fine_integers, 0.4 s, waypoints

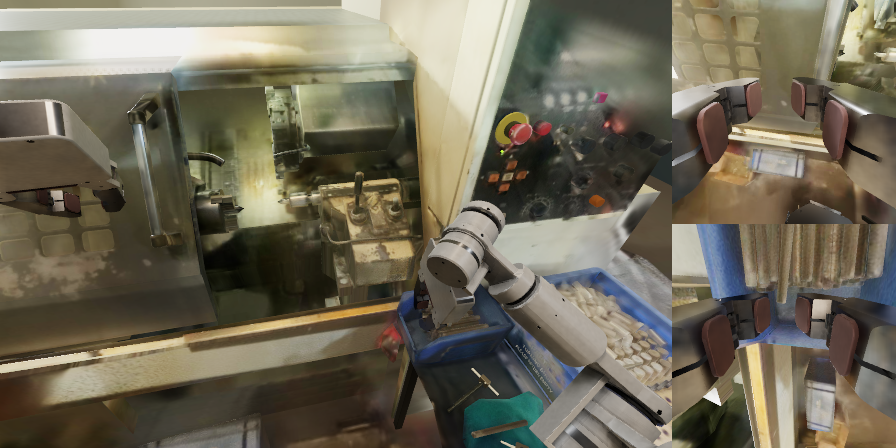R 605 -238 86, 31 -2 -95, -95 -11 -30, 36. L 506 409 506, 63 30 -72, 35 -93 -8, 44. Base. Camera 58 1 806, 80 0 -60, 0 -100 0
60465,-23801,8568,-21804,19488,-3641,3604,50575,40889,50603,-26962,-4461,-10653,4383,0,0,0

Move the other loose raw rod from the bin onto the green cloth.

61309,-23846,5992,-21800,19487,-3641,3582,50576,40883,50617,-26962,-4473,-10679,4326,-1,0,-3
